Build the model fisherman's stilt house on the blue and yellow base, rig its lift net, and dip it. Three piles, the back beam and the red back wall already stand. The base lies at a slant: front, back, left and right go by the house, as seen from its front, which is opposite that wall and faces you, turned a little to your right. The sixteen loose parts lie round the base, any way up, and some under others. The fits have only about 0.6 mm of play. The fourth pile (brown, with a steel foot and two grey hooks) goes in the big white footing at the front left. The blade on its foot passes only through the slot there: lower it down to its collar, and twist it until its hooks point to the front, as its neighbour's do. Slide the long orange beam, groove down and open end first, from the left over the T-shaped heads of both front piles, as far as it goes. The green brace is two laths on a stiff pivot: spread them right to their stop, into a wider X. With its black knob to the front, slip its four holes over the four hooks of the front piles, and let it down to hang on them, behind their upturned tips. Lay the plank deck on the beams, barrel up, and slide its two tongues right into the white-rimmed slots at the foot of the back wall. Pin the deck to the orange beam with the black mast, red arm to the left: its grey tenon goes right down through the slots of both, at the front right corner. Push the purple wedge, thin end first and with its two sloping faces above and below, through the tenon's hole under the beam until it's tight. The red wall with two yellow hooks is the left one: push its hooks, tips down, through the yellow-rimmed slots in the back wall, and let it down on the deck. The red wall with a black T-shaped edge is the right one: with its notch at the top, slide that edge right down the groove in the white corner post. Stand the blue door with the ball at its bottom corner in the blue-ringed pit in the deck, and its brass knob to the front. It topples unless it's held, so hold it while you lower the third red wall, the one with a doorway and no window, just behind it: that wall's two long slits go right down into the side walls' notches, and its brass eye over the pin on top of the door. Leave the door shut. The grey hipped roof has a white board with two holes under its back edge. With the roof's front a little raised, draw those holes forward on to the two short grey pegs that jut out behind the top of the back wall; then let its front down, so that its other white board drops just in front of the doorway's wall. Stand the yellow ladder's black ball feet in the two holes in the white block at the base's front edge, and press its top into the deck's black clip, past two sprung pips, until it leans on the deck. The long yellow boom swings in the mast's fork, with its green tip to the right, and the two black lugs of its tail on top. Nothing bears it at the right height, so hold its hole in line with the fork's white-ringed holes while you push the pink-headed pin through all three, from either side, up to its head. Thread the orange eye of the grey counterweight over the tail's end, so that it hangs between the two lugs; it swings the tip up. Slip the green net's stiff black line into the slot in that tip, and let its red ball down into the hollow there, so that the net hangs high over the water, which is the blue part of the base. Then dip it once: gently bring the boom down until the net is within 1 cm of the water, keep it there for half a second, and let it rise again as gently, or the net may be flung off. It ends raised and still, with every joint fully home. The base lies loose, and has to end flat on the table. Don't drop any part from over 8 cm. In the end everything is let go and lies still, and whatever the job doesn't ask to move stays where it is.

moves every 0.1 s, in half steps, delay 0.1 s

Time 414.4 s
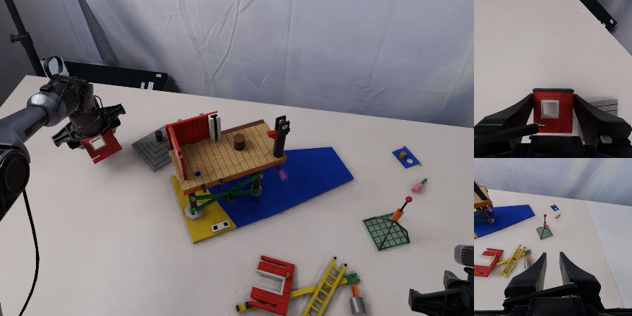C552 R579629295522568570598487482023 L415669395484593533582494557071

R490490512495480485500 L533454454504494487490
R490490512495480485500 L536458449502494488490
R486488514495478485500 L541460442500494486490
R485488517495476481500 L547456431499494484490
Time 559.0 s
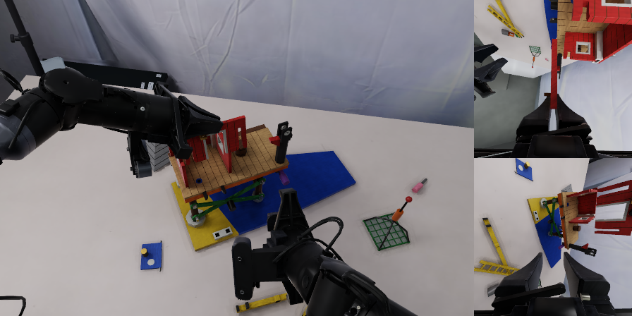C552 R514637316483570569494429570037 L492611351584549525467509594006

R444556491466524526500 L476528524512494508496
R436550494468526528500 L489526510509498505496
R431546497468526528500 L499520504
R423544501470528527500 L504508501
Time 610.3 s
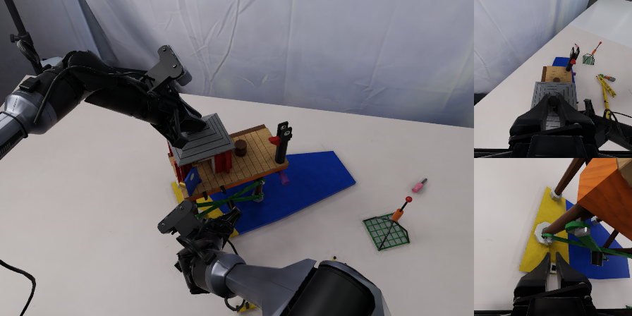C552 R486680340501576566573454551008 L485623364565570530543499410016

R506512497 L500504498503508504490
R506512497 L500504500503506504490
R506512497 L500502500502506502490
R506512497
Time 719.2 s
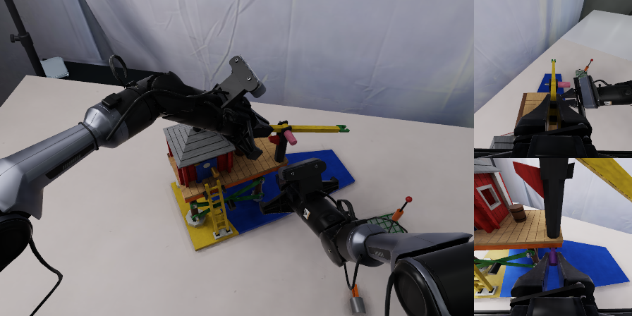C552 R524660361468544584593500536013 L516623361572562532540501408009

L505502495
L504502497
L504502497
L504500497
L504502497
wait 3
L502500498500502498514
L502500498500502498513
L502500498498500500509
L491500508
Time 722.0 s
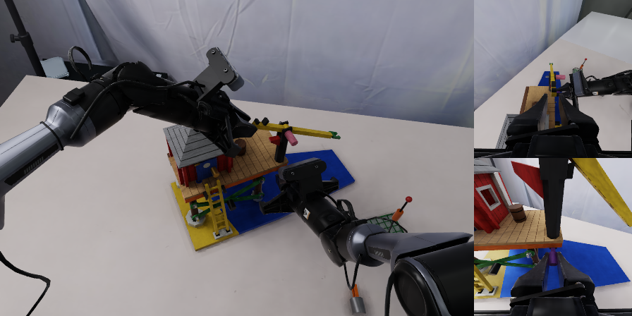C552 R524660361468544584593501536013 L507617356572563530540499408020

L496496503
L498498502
hold
hold
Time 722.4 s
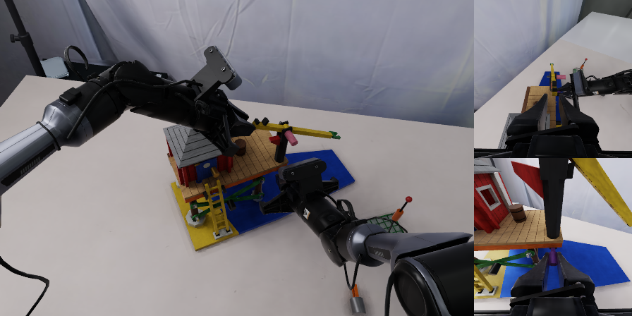C552 R524660361468544584593501536013 L507616356572562531540500408020

hold
hold
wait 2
R500500500500500500514
R500500500500500500513
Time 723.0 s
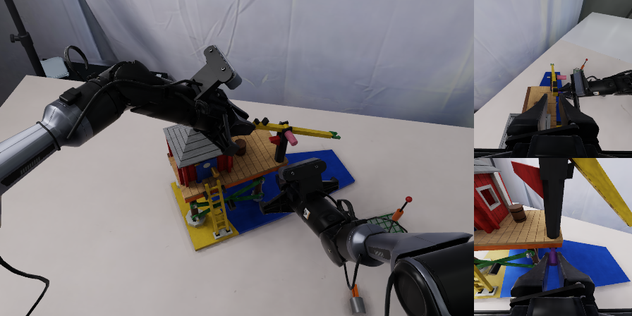C552 R524660361468544584593501536014 L507616357572562531540500408020

R500502500500500500510
R501500496
R506494485
R509490478
R510486474
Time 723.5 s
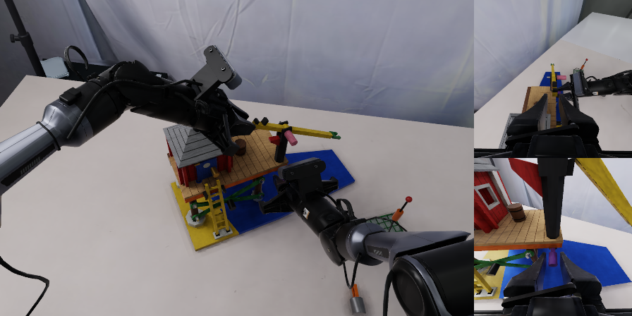C552 R524661361468544584593501536024 L507616357572562531540500408020

R508484476
R511484478
R513484480
R513484482
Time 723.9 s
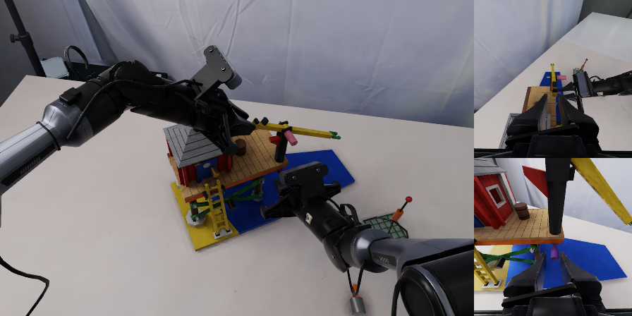C552 R524660357467544583593500537024 L507616357572562531540500408020

R515482481
R512486486
R511490490
R509494494
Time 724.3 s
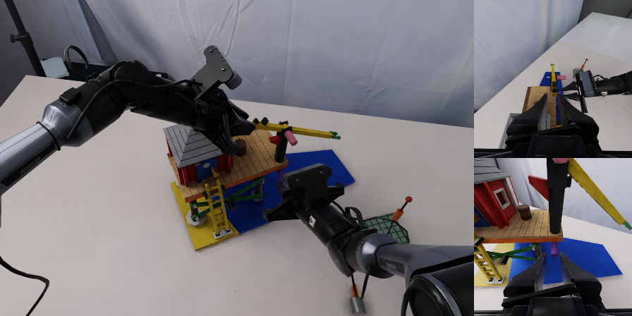C552 R525658355467544583593500537024 L507616357572562531540500408020

R509494494
R509494494
R509494494
R506496497
R504496497
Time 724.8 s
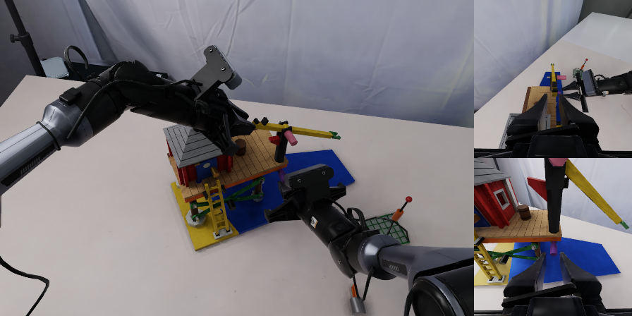C552 R526658355467544583593500537024 L507616357572562531540500408020

hold
hold
hold
R516502485493504497524
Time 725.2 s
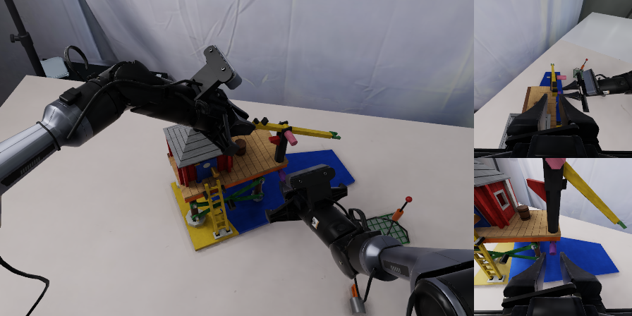C552 R526657355467544584593500536024 L507616357572562531540500408020

R534504470487508494524
R551520467474516488512
R562536469463520486500
R564548469457522485500
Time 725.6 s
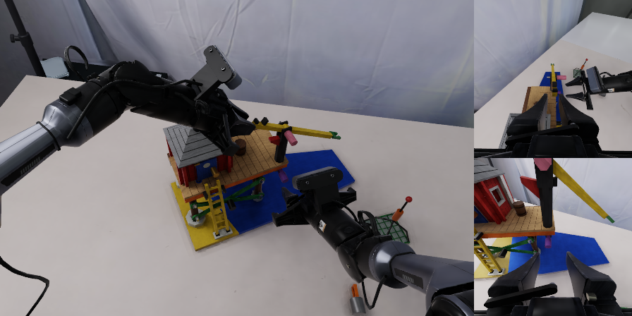C552 R531658351473551581595499532047 L507616357572562531540500408020

R566550469455524485500
R560544468455522487500
R557540466455522487500
R552536459456520489500
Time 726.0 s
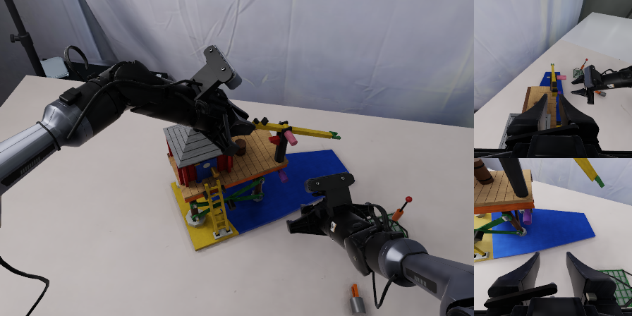C552 R542666345487572569598498521047 L507616357572562531540500408020

R549534453454518489500
R544530446452516490500
R539528443450514492500
R532522438450514494500
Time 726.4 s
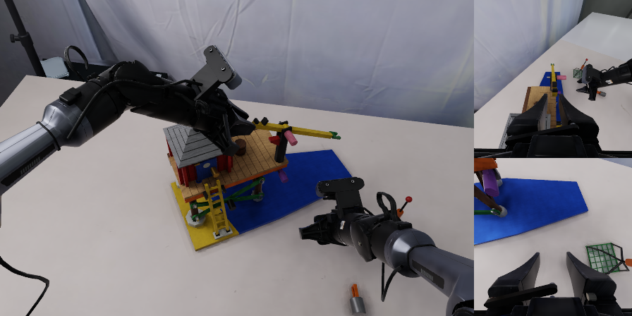C552 R549671338497586552599496513047 L507616357572562531540500408020

R529518432451512496500
R524512427449512498500
R522508423449512498500
R515500422447510501500
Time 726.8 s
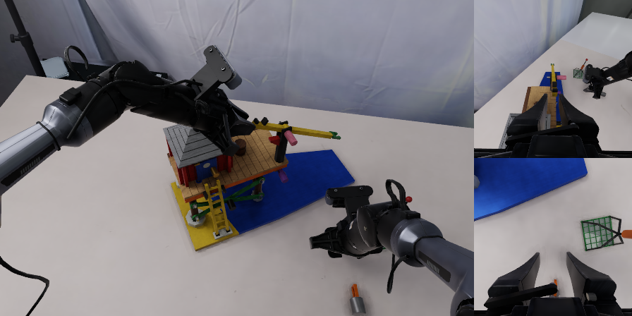C552 R555674327503596528600495507047 L507616357572562531540500408020

R513496421447510501500
R509490417446508503500
R505488420448508505500
R500492441460504505500
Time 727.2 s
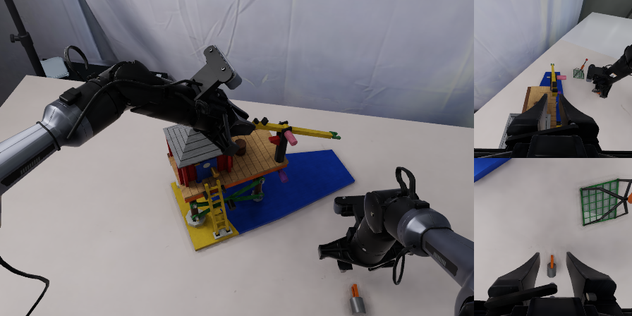C552 R558673314505600499600495502047 L507616357572562531540500408020

R499494447466504506500
R498494452468504505500
R496494454470504505500
R494496466476502504500
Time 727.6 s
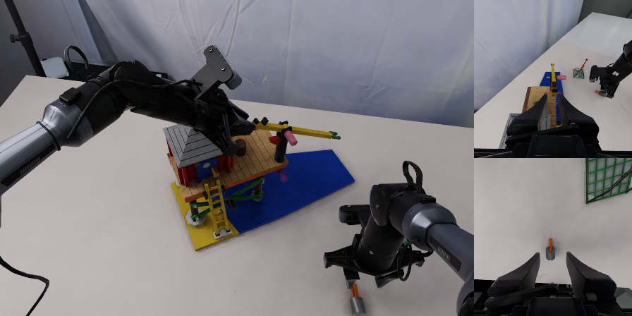C552 R559671306503598483600497500047 L507616357572562531540500408020

R494508477485500505500
R495514485488500504500
R495520485490500504500
R495522483490502504500
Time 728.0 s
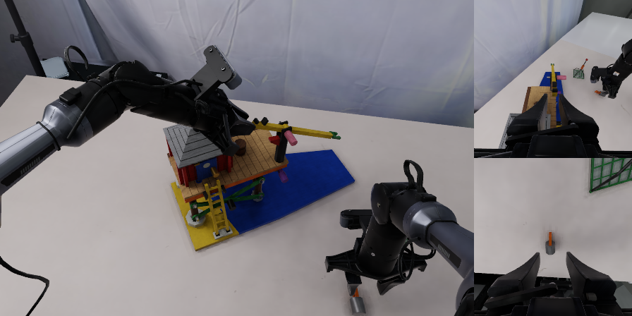C552 R559671303502597477600498500047 L507616357572562531540500408020

R495524483490502504500
R493524483492502503500
R493522485492500503500
R494516487492500503500
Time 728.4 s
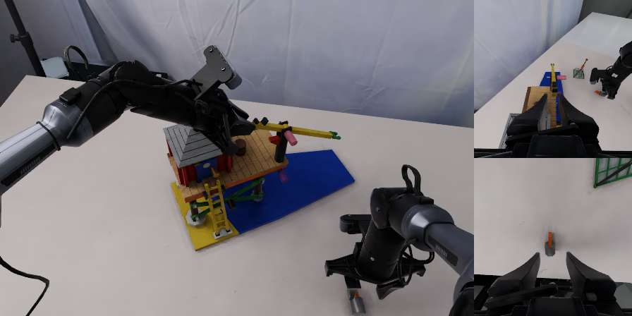C552 R559674302502597476600498499047 L507616357572562531540500408020

R494512489492500501500
R494508489492500501500
R494508489492500503500
R494508489492500503500
R494508489492500501500
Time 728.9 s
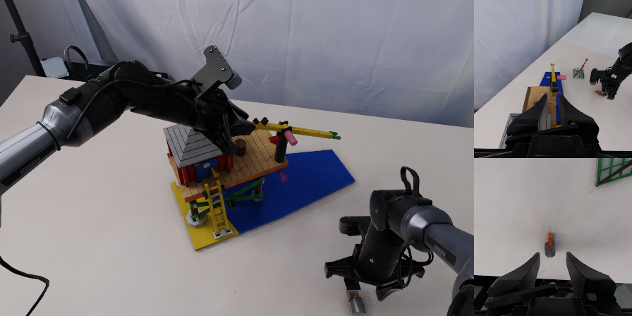C552 R559674301502597476600498499047 L507616357572562531540500408020

R494506491494500501500
R497502492
R497500494
R497500494
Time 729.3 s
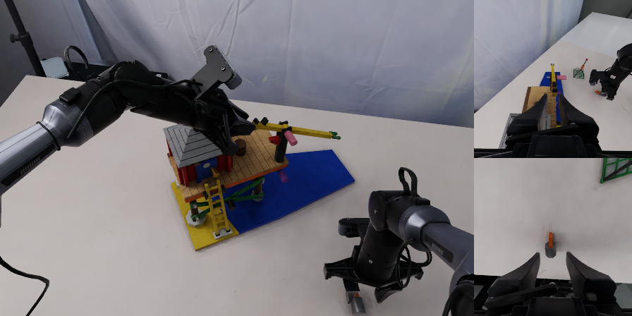C552 R559675301501596474600499499047 L507616357572562531540500408020

R497500496
hold
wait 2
R495514497
R493524493502500500500
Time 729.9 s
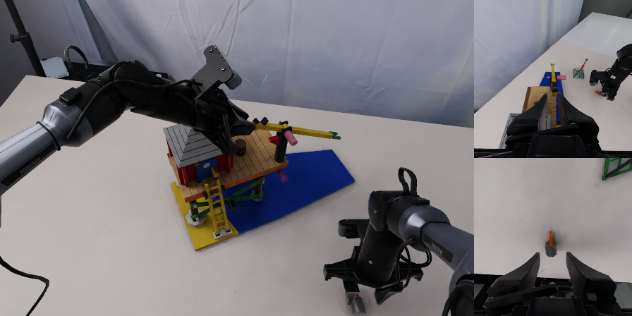C552 R559676300501596472600499499047 L507616357572562531540500408020

R491530493506502501500
R492522501508502501500
R497518505506502501500
R499516506
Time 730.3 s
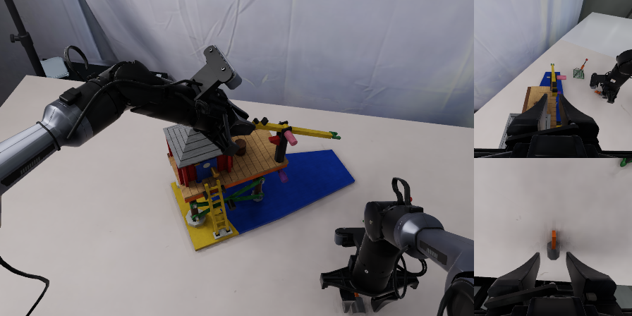C552 R558679298501596473600499499047 L507616357572562531540500408020

R501518504
R501520504
R501520504
R501518504
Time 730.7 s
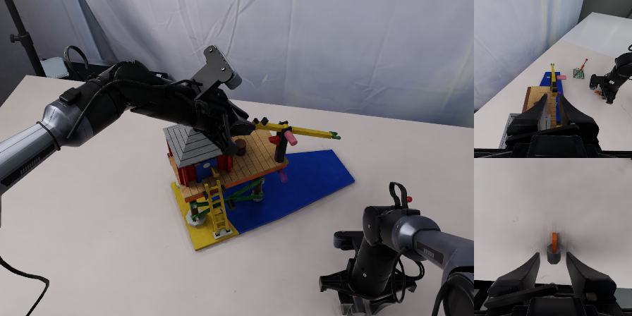C552 R558682297500596473600499499047 L507616357572562531540500408020

R501512506
R499506506
R499502508
R499502508
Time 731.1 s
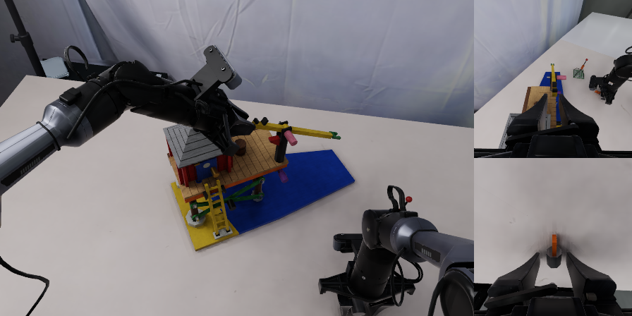C552 R558684297500596473600499499047 L507616357572562531540500408020

R499502506
R499502506
R501502506
hold
hold
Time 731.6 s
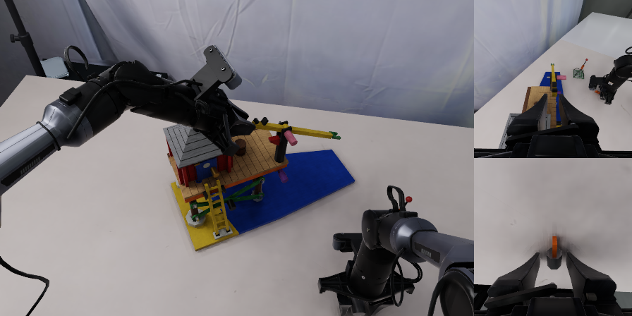C552 R557684297500597474600499499047 L507616357572562531540500408020

hold
hold
R500500500500498500460
R500500500500498500460
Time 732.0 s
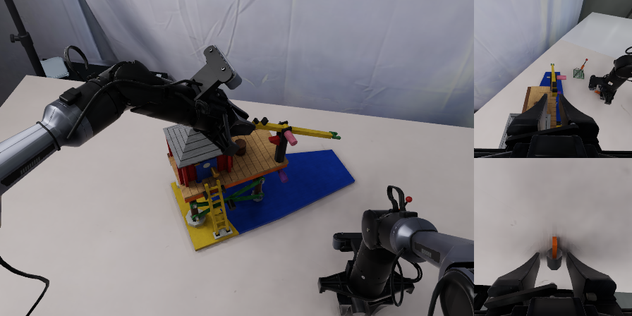C552 R557684298500597474600499499041 L507616357572562531540500408020

R500500500500500498467
R500500500500500498478
R500500500500500500478
R500500500500498500478
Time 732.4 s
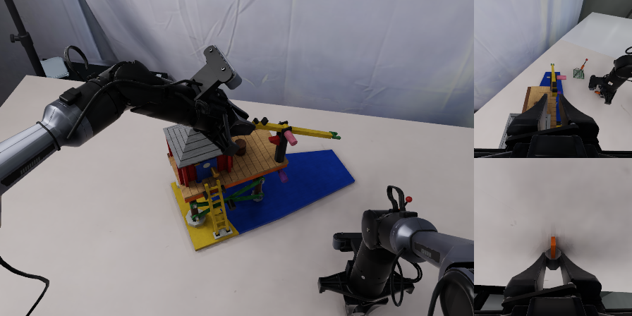C552 R557684298500597474600499499024 L507616357572562531540500408020

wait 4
R502472502 L491494493491498495500
R504442501500500498490 L480488489484494488500
R510418512512506496490 L468482481476490480500
R515408528523510492490 L463478472471488472500
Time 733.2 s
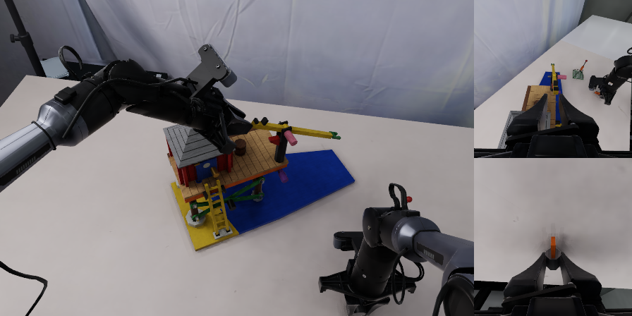C552 R557680297500597474600499499024 L504615357573561531542495410021

R514408538535514490490 L462474468468488469500
R513408544543516489490 L462470468468490469500
R511434533531510493490 L478478475480496479500
R508436535534510494490 L477480473480496477500
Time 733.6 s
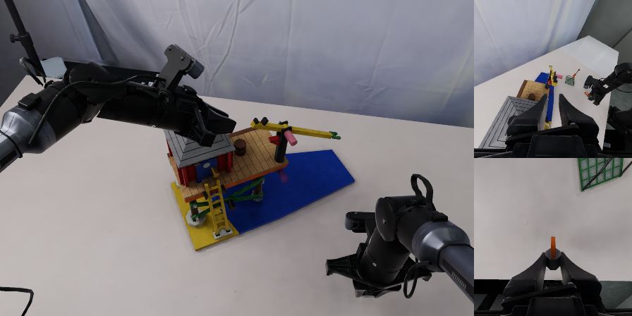C552 R559667302504599490600496491024 L498611353580553529548473416021

R507430539537512494490 L475482472477494473500
R502422550546514494490 L469482471473490470500
R497420555550514496490 L469482471472490468500
R488422563553510499490 L474484476477490471500
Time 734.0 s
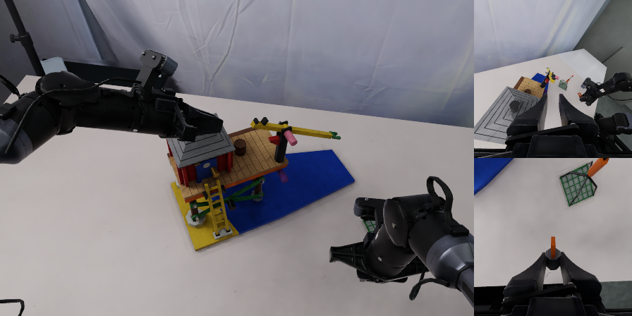C552 R559658307507600507599495484024 L492608351584545529549456425021

R482424564555510503490 L479484481482492475500
R471424568556508507490 L488488486489496484500
R465424569556506509490 L496492488496502490500
R457428568553502514490 L502494489499504496500
